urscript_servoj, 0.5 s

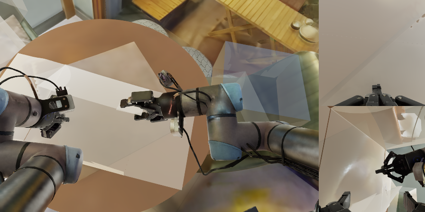R joints 74 -81 141 -163 -31 17, 480 -69 136, 36 79 -50, 22 46 86, 87. L joints 65 -68 121 -162 -104 94, 551 116 44, 19 -37 -91, 82 -46 35, 0. Camera 217 52 751, 36 -31 -88, -36 -91 18
servoj([1.2891, -1.4063, 2.4552, -2.8523, -0.5401, 0.2889]) # right
rq_move(1) # right
servoj([1.1295, -1.1852, 2.1057, -2.8357, -1.8139, 1.6413]) # left
rq_move(254) # left

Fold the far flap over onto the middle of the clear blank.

servoj([1.2708, -1.4833, 2.3779, -2.6727, -0.5339, 0.2547]) # right
rq_move(0) # right
servoj([1.1296, -1.1828, 2.1057, -2.8325, -1.8135, 1.6408]) # left
rq_move(255) # left
